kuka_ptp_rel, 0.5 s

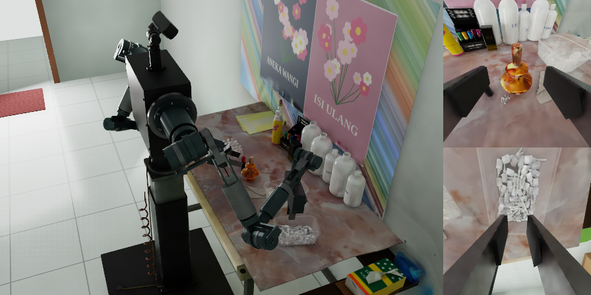R joints -71 60 72 -108 37 115 43, 448 -348 125, -1 -1 -100, -27 -96 1, 22. L joints -60 -91 151 -117 -108 -51 130, 397 61 123, 87 -24 -42, -26 -97 0, 65. Torso joints 116. Base. Camera -256 -1433 1303, 30 77 -56, 93 -36 0

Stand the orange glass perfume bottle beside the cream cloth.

END
